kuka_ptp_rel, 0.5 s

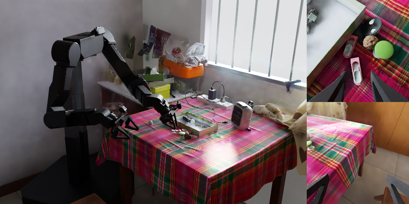R joints 4 16 -12 -105 -20 6 37, 440 -331 99, 92 -1 -39, -2 -100 -3, 99. L joints 46 14 -55 49 31 54 -52, 578 -67 46, 58 6 -81, 10 -100 -1, 40. Camera 1045 -1661 792, -33 88 -34, 94 35 0

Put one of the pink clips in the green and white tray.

L: PTP_REL {A1 0.34, A2 -0.14, A3 -0.91, A4 -0.06, A5 1.67, A6 0.50, A7 0.52}
L: GRIP(41.2)
